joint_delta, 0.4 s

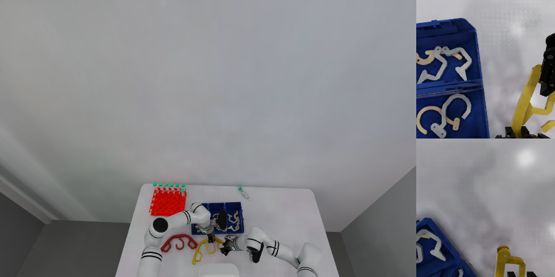R joints 41 99 -129 -103 46 75 188, 306 -31 97, 19 35 -92, -88 48 0, 19. L joints -84 -98 -18 -52 -108 56 224, 360 20 75, -1 -18 -98, -100 8 0, 12. Camera -58 28 1317, 68 1 -73, -1 -100 -2

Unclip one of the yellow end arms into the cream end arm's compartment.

R505505497506499501498501 L500500500497500499498488
